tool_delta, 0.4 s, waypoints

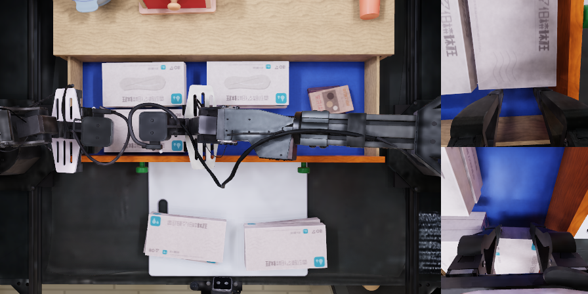R -71 683 35, -34 94 1, 1 1 -100, 34. L -259 683 28, 33 95 0, -1 0 -100, 34. Camera 755, -1 100 -1, 100 1 0

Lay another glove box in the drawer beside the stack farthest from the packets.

R508506534499497501499 L492503539499503500499
